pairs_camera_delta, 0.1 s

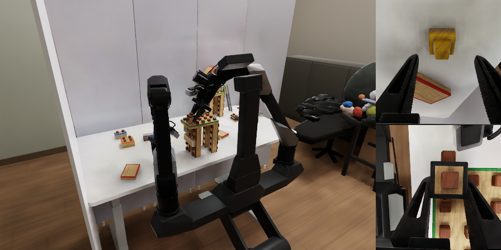R 23 -32 1055, -54 84 8, -46 -36 81, 31. L -134 141 1055, -9 94 32, 68 29 -67, 63. Camera 613, 0 -91 -41

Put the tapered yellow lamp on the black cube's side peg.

R: position x=+0 y=+0 z=+0 grip=-31 | L: position x=-4 y=+13 z=+7 rotation rx=+0.2 ry=+0.4 rz=+0.2 grip=+1
